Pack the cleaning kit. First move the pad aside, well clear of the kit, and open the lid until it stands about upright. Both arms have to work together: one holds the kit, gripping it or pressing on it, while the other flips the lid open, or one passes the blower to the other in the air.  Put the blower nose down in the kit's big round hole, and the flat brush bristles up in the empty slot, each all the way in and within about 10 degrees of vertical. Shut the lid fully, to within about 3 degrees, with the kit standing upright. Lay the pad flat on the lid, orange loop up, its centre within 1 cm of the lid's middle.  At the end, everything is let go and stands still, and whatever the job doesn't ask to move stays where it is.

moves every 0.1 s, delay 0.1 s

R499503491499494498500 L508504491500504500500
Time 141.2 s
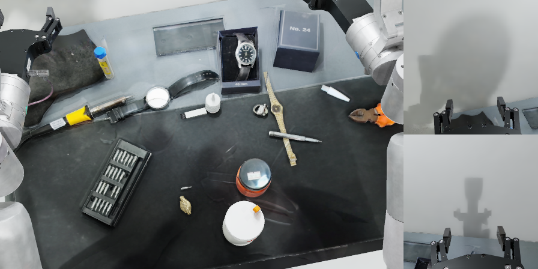C570 R544643372469526592595498532071e581670246 L430642349492526596600502508071e441669218

R497506482499488496500 L516507482500507500500
R500512470498480492493 L527514469500512500500
R499516460497474491493 L536517460500516500500
R503517457498473489489 L538521454499517500500
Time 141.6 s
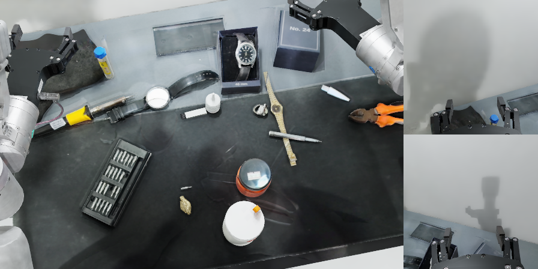C570 R540646360446531578581493559065e595666243 L442646339509525596600502490071e439668206

R501518457497473488493 L539521454499518500500
R501520457497473488488 L539522453499518500500
R501519458497472489492 L539522453499518500500
R500519458497472489486 L539522453498518500500
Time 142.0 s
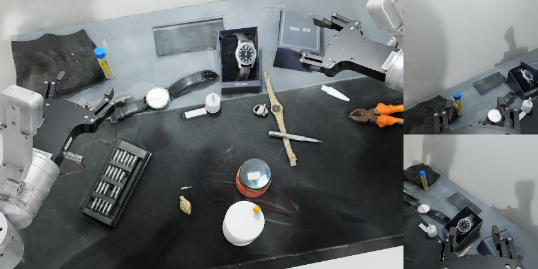C570 R538652341423542548547486587052e615655240 L459654320535524591593501464071e435663186

R500517459497472489490 L539522453498518500500
R499518457497472490486 L540521453499518500500
R499516459497472490491 L540521453499518500500
R498515459497472490490e522461522 L541521453499518500500
